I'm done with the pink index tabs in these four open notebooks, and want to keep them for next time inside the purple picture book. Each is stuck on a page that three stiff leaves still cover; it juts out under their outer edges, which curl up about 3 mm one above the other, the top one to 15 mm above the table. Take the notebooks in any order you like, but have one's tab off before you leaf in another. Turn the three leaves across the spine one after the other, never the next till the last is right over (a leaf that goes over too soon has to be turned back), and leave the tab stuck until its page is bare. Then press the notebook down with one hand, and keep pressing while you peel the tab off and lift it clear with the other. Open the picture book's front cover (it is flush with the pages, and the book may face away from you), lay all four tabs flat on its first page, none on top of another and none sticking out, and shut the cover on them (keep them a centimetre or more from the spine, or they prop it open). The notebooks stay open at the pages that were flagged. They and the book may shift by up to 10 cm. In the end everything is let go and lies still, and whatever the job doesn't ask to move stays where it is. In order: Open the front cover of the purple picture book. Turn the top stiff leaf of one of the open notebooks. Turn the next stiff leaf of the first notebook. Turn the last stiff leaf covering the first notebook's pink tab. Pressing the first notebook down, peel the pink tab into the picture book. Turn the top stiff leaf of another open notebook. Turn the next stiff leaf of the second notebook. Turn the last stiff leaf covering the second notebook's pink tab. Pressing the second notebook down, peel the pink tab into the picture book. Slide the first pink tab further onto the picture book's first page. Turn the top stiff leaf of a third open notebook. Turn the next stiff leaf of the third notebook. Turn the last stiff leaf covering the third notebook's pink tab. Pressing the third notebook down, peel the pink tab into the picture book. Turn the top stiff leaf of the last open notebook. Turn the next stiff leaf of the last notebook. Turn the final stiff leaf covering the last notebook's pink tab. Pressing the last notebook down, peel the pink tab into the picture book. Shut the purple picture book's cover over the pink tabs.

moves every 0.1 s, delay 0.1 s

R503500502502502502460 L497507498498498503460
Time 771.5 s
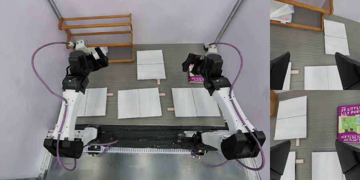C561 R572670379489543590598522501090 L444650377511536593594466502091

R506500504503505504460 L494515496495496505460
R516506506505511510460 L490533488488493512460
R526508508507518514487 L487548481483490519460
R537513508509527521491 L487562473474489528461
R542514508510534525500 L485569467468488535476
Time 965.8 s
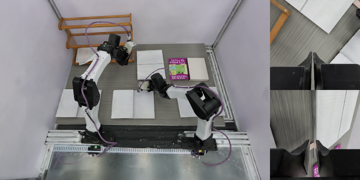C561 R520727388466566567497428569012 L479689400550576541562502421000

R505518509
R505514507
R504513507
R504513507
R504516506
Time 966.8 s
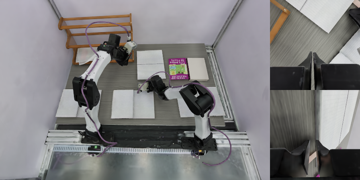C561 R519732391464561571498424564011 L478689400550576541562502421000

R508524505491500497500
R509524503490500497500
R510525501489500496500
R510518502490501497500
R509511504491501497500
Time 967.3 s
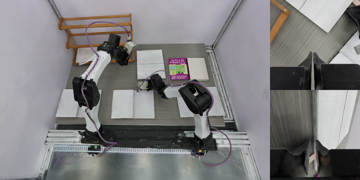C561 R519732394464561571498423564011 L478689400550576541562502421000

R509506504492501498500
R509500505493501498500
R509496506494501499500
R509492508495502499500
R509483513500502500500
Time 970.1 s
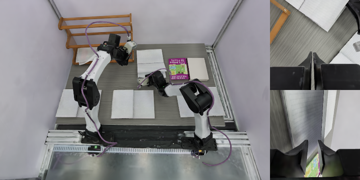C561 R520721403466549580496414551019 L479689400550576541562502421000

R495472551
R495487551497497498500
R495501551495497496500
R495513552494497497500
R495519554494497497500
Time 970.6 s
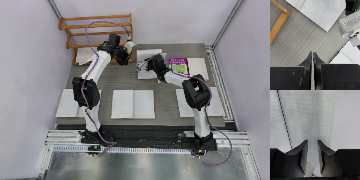C561 R519705426466542584499410544019 L479689400550576541562502421000

R496521548495498499500
R496522540496498499500
R498523509492498500500
R499521483490498500500
R502520452484498500500
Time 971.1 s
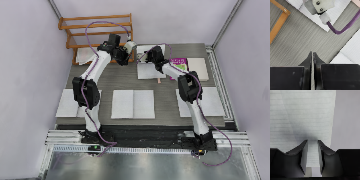C561 R520708442468543584499411545019 L479689400550576541562502421000

R505515433480499501500
R503501423481499503500
R497490421483499505500
R496497421484499505500
R497513421482499504500
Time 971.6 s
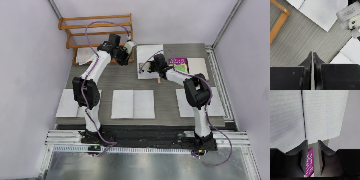C561 R525714418469559574497421562019 L479689400550576541562502421000

R498526426482499502500
R498531431483499501500
R497524447486499501500
R496516460490499501500
R496507477494500502500
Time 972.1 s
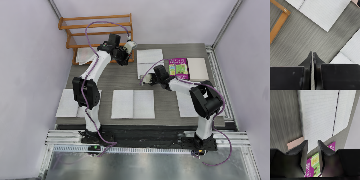C561 R525720394468570563496432573019 L479689400550576541562502421000

R497504486495500502500
R496502490496500502500
R496501492497500502500
R496501492497500501500
R496501492497500501500
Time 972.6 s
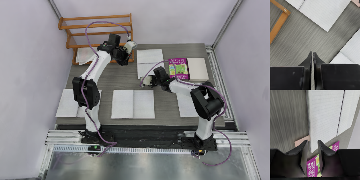C561 R525721391468571562497434575019 L479689400550576541562502421000

R496501493497499501500
R497501494
R499502496
R500501498
hold
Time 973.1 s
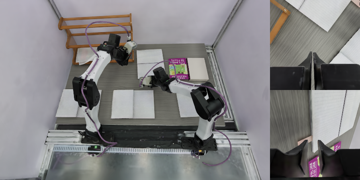C561 R524721390467572560497435576019 L479689400550576541562502421000

hold
hold
hold
hold
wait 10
R500499501501500500490
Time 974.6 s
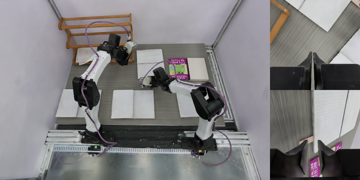C561 R524722389467573559497436577019 L479689400550576541562502421000

R500499501501500500490
R500499501500500500492
hold
hold
hold
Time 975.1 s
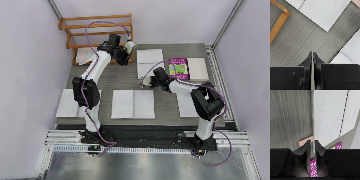C561 R524722389466573560497436577007 L479689400550576541562502421000

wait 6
R496499508506501501500
R491498515512502502500
R487506516515501502500
R484518512516501501500
R492538504508500498500
R501552499501501496500
R507546500498501496500
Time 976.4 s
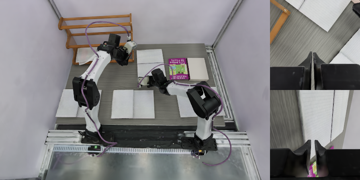C561 R519722394463563568499426567007 L479689400550576541562502421000

R509536501499502497500
R509530501499502497500
R508529499499502497500
R509531499498502497500
R509531499498502497500
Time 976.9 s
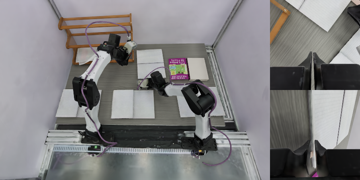C561 R518729394463563568498426567007 L479689400550576541562502421000

R508529500499502497500
R507526502499502497500
R506523503
R506521505
R507522505498501497500
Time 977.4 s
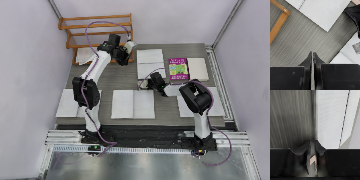C561 R518732395463563569498426567007 L479689400550576541562502421000

R508525504496501496500
R509525503495501496500
R510525503494501495500
R510519503494501496500
R509513504495501496500
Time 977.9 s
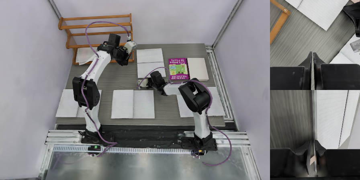C561 R518732398463562569498425567007 L479689400550576541562502421000

R508507503496502497500
R507502504497502497500
R507498505498502498500
R506495505499501498500
R506487508503502498500
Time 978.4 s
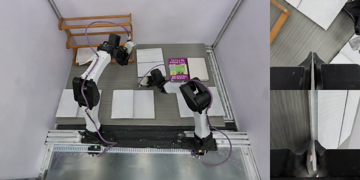C561 R519731400465565568498427568007 L479689400550576541562502421000

R505480512507502499500
R501472513514502500500
R498463515521502501500
R498469514522502501500
R502480509520502500500
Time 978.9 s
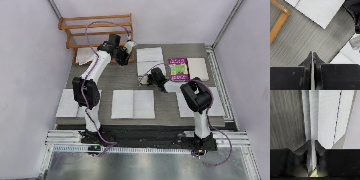C561 R519726403464560572497422563007 L479689400550576541562502421000

R504492504514502499500
R503498500509502499500
R502500499505501499500
R502503498503501499500
R502506496
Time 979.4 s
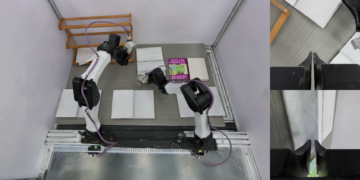C561 R520721406464549579498415552007 L479689400550576541562502421000

R502507495
R502507496
R501505497
R500503499
R500503499
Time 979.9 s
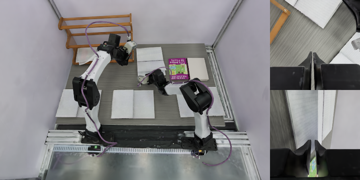C561 R520722405465548580498414551007 L479689400550576541562502421000

R501504499
R500504499
R500504499
R500504500
R500503500
R500503500
R500503500
R500503500
R500503500
R500503500
R500502500
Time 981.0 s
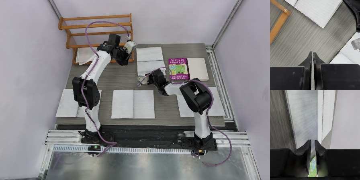C561 R520722405465548581498414550007 L479689400550576541562502421000

hold
hold
hold
R500500504499499499494
R500500507497497498494
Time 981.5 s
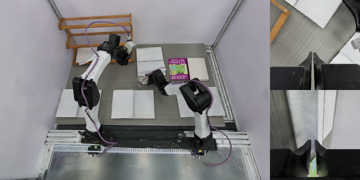C561 R520722405465548580498414551005 L479689400550576541562502421000

R500492522497498497500
R499483537498498498500
R497471550
R501466555501499500500
R501472556
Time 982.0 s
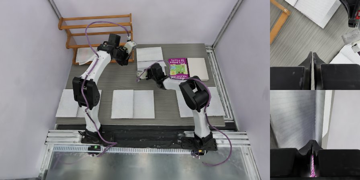C561 R518717415466549580495414551000 L479689400550576541562502421000

R500479556500498500500
R499492558
R499501559499497500500
R500505551499498500500
R501505542500499501500
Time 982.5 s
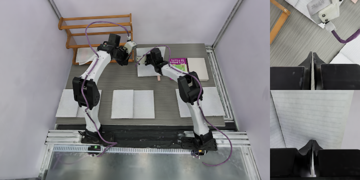C561 R517709440466545583497412547000 L479689400550576541562502421000

R503503511497499502500
R504498487495499503500
R507498457490499502500
R510491438486499503500
R507476428487500505500
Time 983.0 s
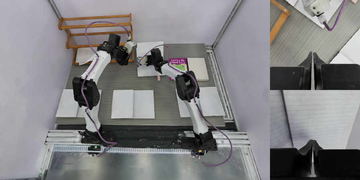C561 R521722439469556577494418557000 L479689400550576541562502421000

R502466427489500507500
R499474426489500508500
R500491425487500507500
R502507429486500505500
R501513434487500504500
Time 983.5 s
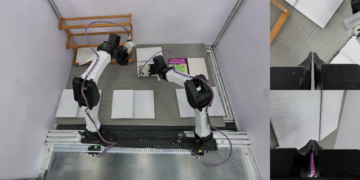C561 R524718412468567567495428569000 L479689400550576541562502421000

R499508450491499504500
R497501464494499504500
R497492481498500504500
R497488490500500505500
R497487494500500505500
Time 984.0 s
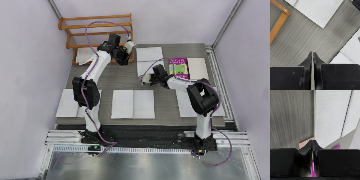C561 R525725396469574559494436577000 L479689400550576541562502421000

R497487495500500505500
R496486496501500505500
R496486496501500505500
R497487496501500504500
R497491498
